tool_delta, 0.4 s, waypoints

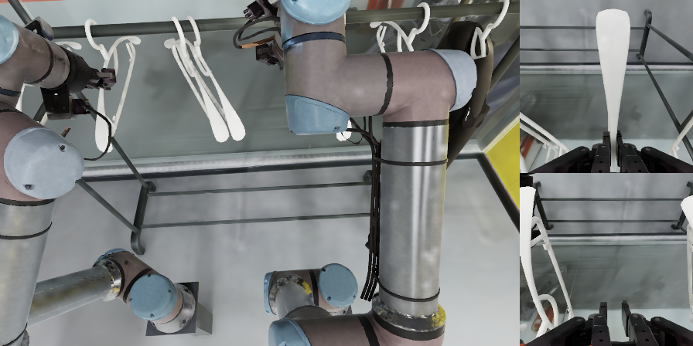R 50 389 530, -3 77 64, -100 0 -5, 20. L -362 432 522, -3 77 64, -100 0 -5, 8. Camera 1630, -2 84 54, 100 2 0

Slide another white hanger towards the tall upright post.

R501500500500500500499 L502501501500499500492
